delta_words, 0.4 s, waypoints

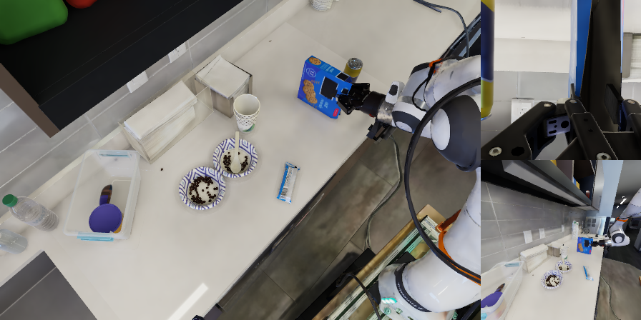R 319 920 727, -72 30 62, -64 2 -76, 30. Camera 1043, -1 89 45, 100 1 0

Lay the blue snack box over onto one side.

R right 1 down 3 near 1 tipaway 0 close 22
